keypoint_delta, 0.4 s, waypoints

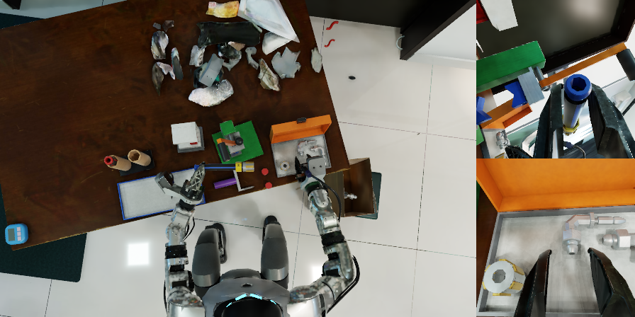R 203 1157 120, -20 49 85, 98 9 17, 31. L -98 1024 83, 38 -41 82, -5 -90 -43, 18. Camera 1189, 0 99 10, 100 0 0

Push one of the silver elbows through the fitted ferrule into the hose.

R497518526503501501494500499 L500500500501516507500484492
